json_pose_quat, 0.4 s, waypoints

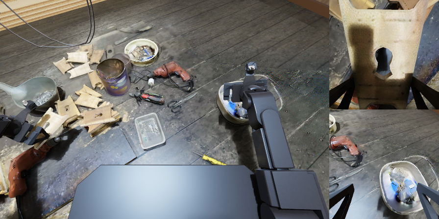R 600 -274 303, 83 -9 -55, 0 -99 17, 99. L 430 534 216, 20 -9 -98, -37 -93 1, 85. Base. Camera 217 24 769, 50 0 -87, 0 -100 0
{"right": {"position": [0.600, -0.274, 0.303], "rotation": [0.073, 0.880, 0.040, 0.468], "gripper": 0.099}, "left": {"position": [0.430, 0.534, 0.216], "rotation": [0.026, 0.976, -0.189, 0.107], "gripper": 0.085}, "base": [0.000, 0.000, 0.000]}

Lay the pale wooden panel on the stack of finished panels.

{"left": {"position": [0.398, 0.571, 0.223], "rotation": [0.014, 0.990, -0.086, 0.106], "gripper": 0.044}}
